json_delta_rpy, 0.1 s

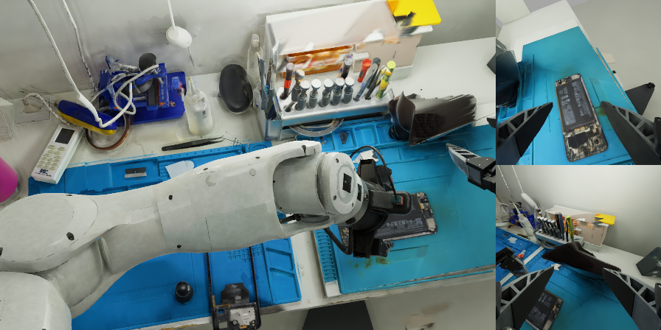R 359 -388 181, 75 33 -58, 41 -91 1, 80. L 289 -255 79, -6 -61 -79, -94 30 -17, 79. Camera 95 13 851, 39 -7 -92, -18 -98 0

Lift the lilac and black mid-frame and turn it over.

{"left": {"position": {"x": -9.5, "y": 18.4, "z": -3.7}, "rotation": {"roll": 1.9, "pitch": -3.3, "yaw": -8.6}}}
